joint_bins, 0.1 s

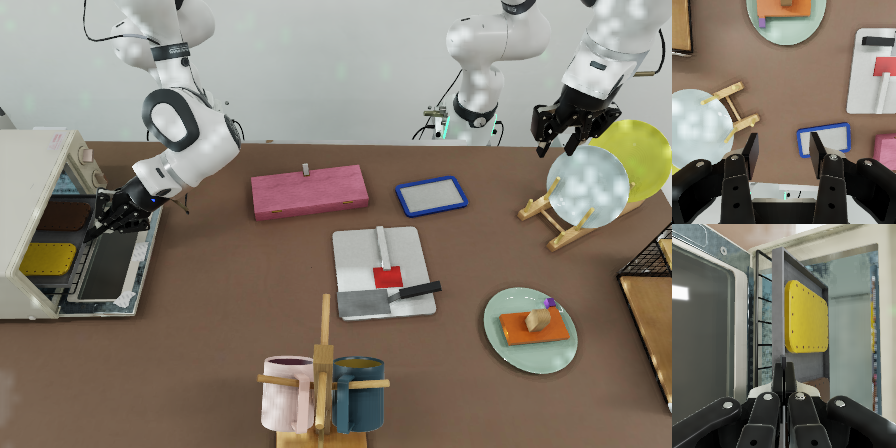R joints 36 0 -22 -141 -79 115 60, 513 -477 125, 38 -80 -46, 0 -49 87, 4. L joints -1 -18 -6 -115 -2 99 -7, 472 385 318, 0 0 -100, 8 -100 0, 50. Camera 1059 -28 894, -59 3 -81, 2 100 3

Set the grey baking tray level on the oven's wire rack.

126 128 127 127 125 130 129 1 128 128 128 128 128 128 128 146
